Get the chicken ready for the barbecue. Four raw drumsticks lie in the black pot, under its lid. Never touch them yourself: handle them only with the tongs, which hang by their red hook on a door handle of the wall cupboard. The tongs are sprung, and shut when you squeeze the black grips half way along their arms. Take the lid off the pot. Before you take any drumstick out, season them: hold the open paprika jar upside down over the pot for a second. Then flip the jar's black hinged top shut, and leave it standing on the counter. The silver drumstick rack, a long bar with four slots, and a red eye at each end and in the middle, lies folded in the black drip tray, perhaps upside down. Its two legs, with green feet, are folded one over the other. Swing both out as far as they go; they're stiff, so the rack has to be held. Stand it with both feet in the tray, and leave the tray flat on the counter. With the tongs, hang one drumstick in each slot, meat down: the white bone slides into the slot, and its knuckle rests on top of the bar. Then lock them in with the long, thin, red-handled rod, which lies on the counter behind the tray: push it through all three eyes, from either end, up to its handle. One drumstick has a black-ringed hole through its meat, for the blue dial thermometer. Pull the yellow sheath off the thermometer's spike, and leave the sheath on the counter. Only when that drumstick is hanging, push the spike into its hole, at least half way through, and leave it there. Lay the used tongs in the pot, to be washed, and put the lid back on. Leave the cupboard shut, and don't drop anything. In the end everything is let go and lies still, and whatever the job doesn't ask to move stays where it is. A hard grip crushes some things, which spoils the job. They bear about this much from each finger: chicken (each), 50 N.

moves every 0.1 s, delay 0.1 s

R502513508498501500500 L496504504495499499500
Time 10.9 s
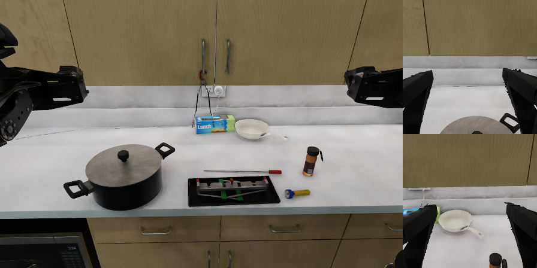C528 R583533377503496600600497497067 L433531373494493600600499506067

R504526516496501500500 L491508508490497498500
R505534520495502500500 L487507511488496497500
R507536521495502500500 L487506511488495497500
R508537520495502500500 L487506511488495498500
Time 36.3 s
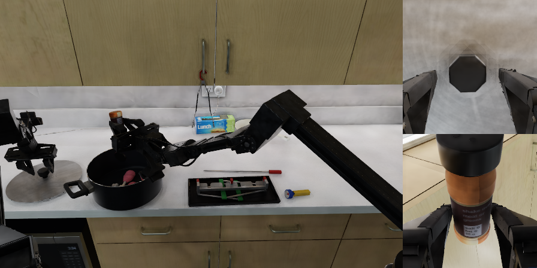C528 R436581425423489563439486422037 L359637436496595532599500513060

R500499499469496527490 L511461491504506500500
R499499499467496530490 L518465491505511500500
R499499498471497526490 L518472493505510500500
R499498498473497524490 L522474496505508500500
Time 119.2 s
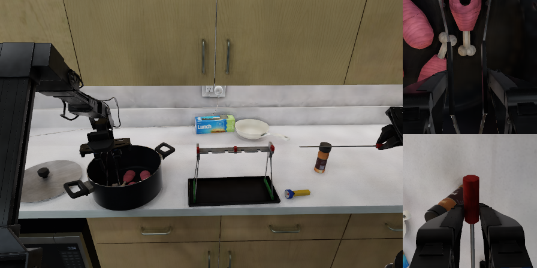C528 R643603422493588548505548412014 L427628422501600500404501472035

L500500500500500500469
L500500500500500500471
L500499501500500500471
L500500500500500500471
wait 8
L500478500
L500455500
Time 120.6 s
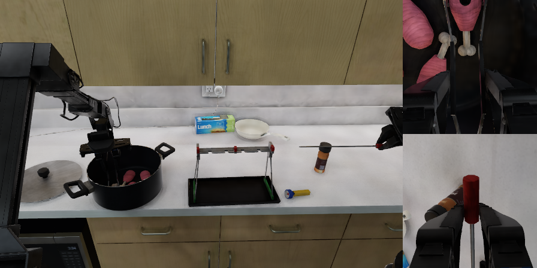C528 R643603422493588548505548412014 L427627422501600499404501472030

L506439503504500503490
L513434506507499506490
L528441504512500510490
L540447500514500513490
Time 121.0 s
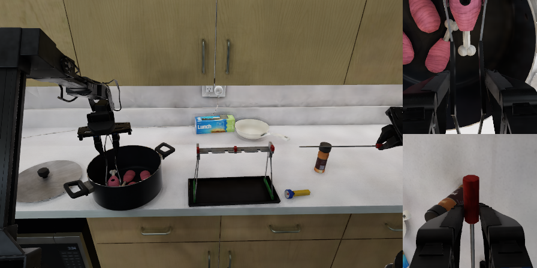C528 R643603422493588548505548412014 L429611422496600502405497470030

L548454495516501513490
L551458492517502512490
L544465490517503509490
L538472489515503507490
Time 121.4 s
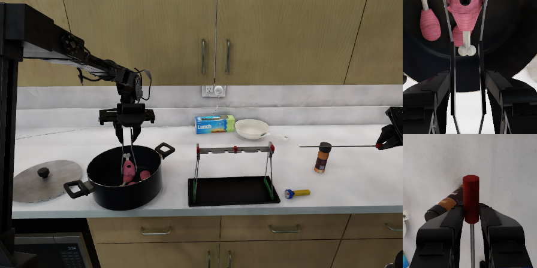C528 R643603422493588548505548412014 L444598421482597516406488467030

L533477488513503506490
L532481487513503505490
L534483484512503504490
L536485483512504503490
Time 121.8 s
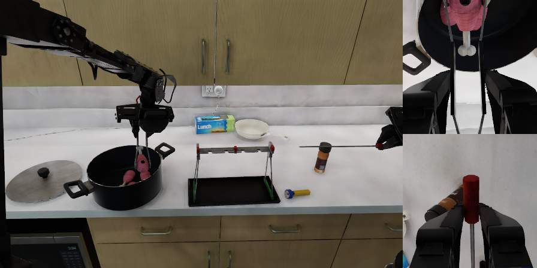C528 R643603422493588548505548412014 L458590415474591533407486467030

L535488481512505503490
L535490480512505502490
L535492480512506502490
L534495479512506502490
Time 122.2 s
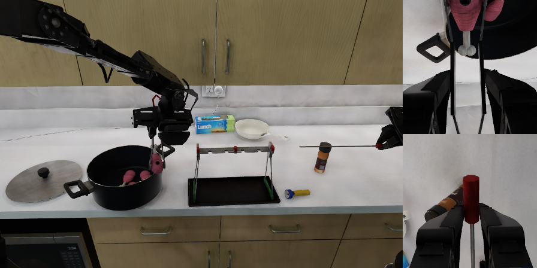C528 R643603422493588548505548412014 L471587408473584546406487468030

L535497478512507502490
L535499477511507502490
L534501478512508501490
L535502478512508501490
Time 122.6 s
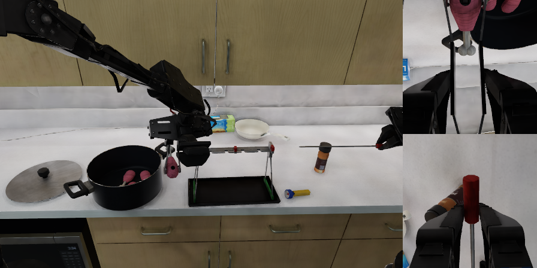C528 R643603422493588548505548412014 L482587401474578557405489471030

L534504479512508502490
L535506481513508502490
L535510482514509503490
L531511484512508503490
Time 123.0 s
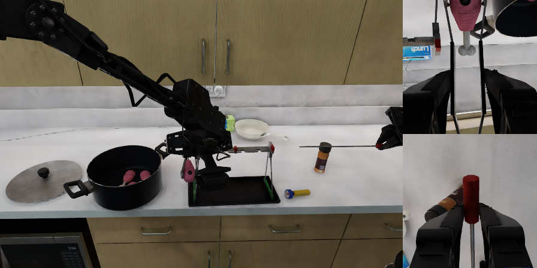C528 R643603422493588548505548412014 L496587393479566572403494478030

L533512486513509503490
L535513489515509502490
L529511491513507502490
L532510492513508501490
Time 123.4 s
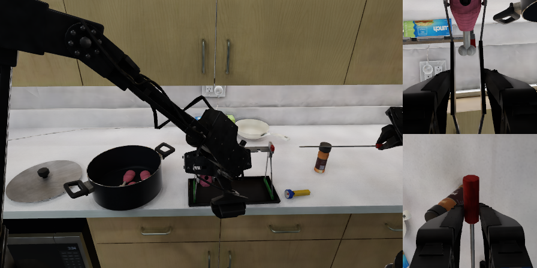C528 R643603422493588548505548412014 L507591389485553584401496485030

L534510495515508500490
L531508497513507500490
L528505503511506499490
L524504509510505498490
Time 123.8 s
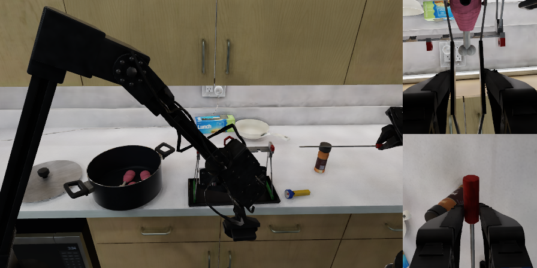C528 R643603422493588548505548412014 L517595387492540591400497492030

L518503510508504499490
L511501512505503500490
L506499514
L503499515
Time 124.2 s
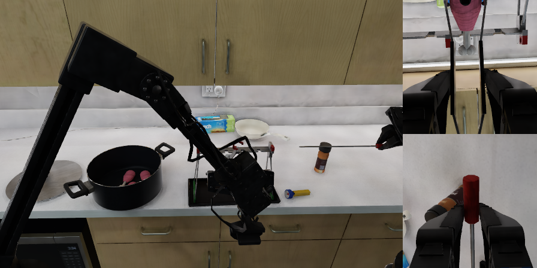C528 R643603422493588548505548412014 L522596390496533594400499497030

L501500514
L502499513
L502499512
L502499512
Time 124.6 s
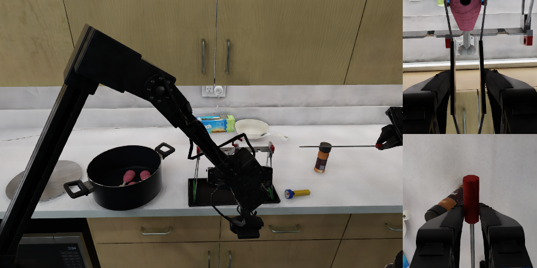C528 R643603422493588548505548412014 L522596393496532595400499496030

L501499511
L501499508
L501499505
L502499504
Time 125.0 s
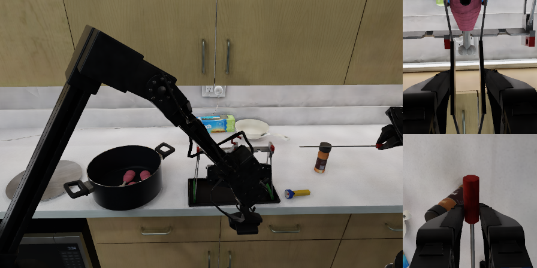C528 R643603422493588548505548412014 L522596396496532595400500496030

L501499503
L502499503
L501499503
L501499502
L500499502
hold
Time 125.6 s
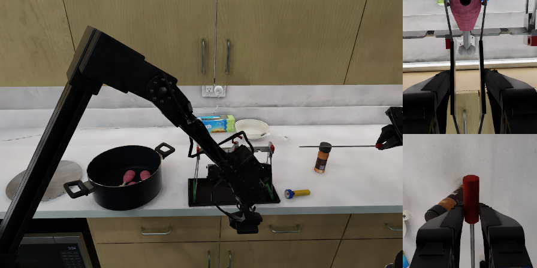C528 R643603422493588548505548412014 L522596396497532595400499497030

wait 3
L500500503
L500501506
L499501506
L500501507
L500501507
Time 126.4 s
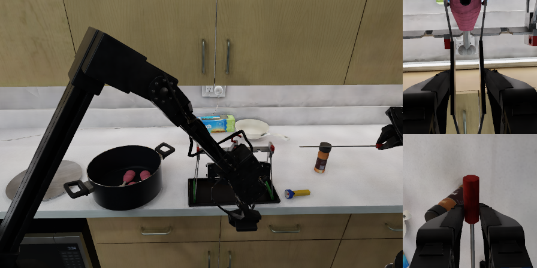C528 R643603422493588548505548412014 L522596398496531595400499496030

L500501506
L499500504
hold
hold
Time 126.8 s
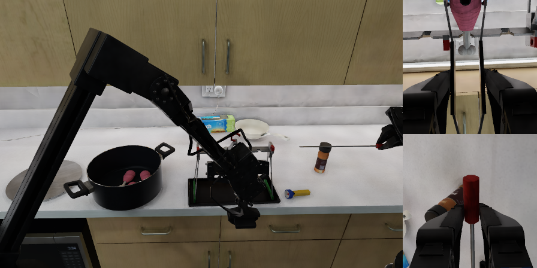C528 R643603422493588548505548412014 L522596400496531595400499496030

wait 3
L500500504
L500501508
L500502509
L500502509
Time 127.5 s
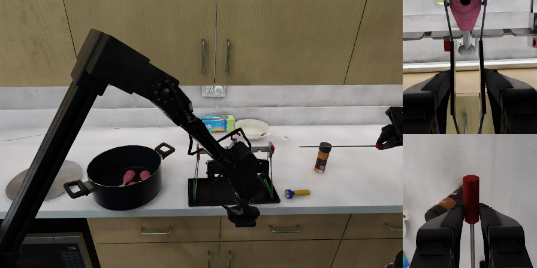C528 R643603422493588548505548413014 L522596401497532595400499497030

L501502506
L500502506
L500503507
L500501507
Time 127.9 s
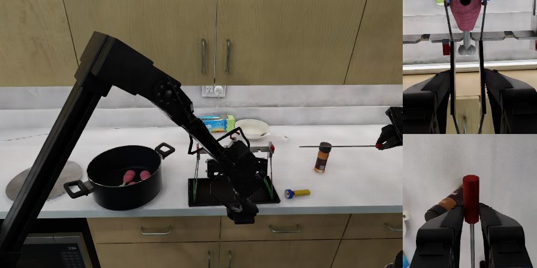C528 R643603422493588548505548413014 L522597404497532595400499497030

L500501504
hold
hold
hold
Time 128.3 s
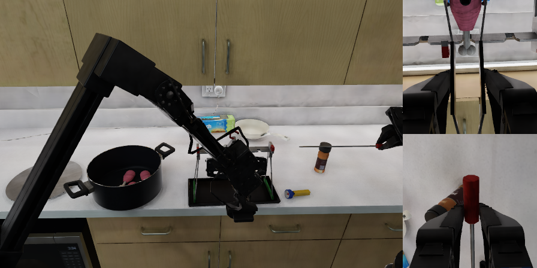C528 R643603422493588548505548413014 L522598405496532595400499496030

L500503500
L500507500
L500505500
hold
L499500500500499499514
